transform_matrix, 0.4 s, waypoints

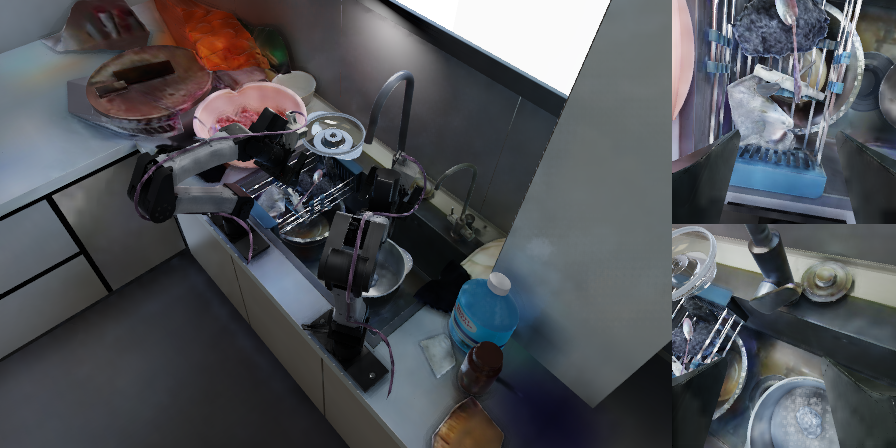R 336 -7 326, 78 51 -38, 44 -86 -25, 87. L 187 254 291, 61 10 -79, 15 -99 -1, 86. Camera -351 -604 1328, 40 47 -78, 76 -65 0
right matrix: 0.450 0.440 0.777 0.336 -0.029 -0.862 0.506 -0.007 0.893 -0.250 -0.375 0.326; gripper: 0.087
left matrix: 0.781 0.149 0.606 0.187 0.113 -0.989 0.098 0.254 0.614 -0.008 -0.789 0.291; gripper: 0.086

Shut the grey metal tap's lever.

right matrix: 0.467 0.436 0.769 0.329 -0.027 -0.863 0.505 -0.007 0.884 -0.256 -0.391 0.317; gripper: 0.086
left matrix: 0.781 0.151 0.606 0.187 0.114 -0.989 0.099 0.254 0.614 -0.008 -0.789 0.291; gripper: 0.087
